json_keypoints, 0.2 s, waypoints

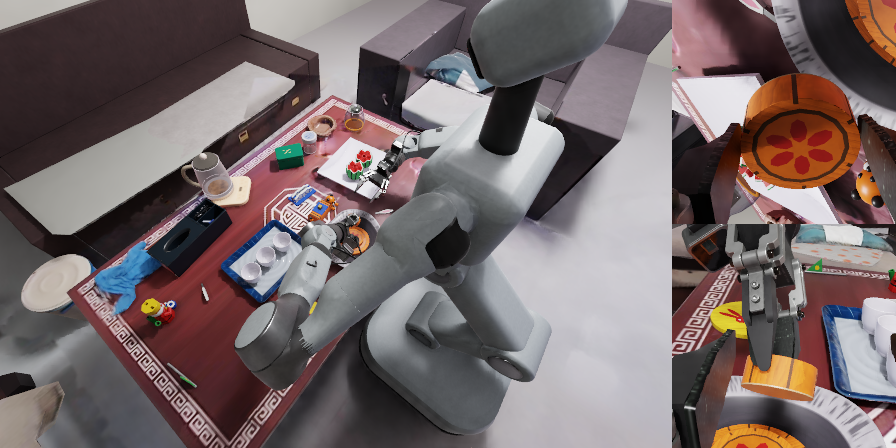R 316 -48 208, -4 99 -10, 99 5 13, 67. L 301 25 147, 18 -77 -61, 31 63 -71, 49. Camera -49 535 1035, 36 -43 -83, -76 -65 0
{"right": {"points": [320.3, -167.7, 220.4, 272.5, -50.7, 202.3, 358.8, -46.1, 213.7]}, "left": {"points": [279.3, 117.3, 220.6, 311.8, 46.8, 122.7, 290.1, 2.8, 171.9]}}

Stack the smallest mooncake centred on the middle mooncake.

{"right": {"points": [322.0, -173.6, 220.5, 274.3, -56.3, 202.4, 361.7, -52.3, 213.6]}, "left": {"points": [276.9, 103.9, 228.7, 307.9, 42.5, 126.4, 287.9, 1.9, 160.3]}}
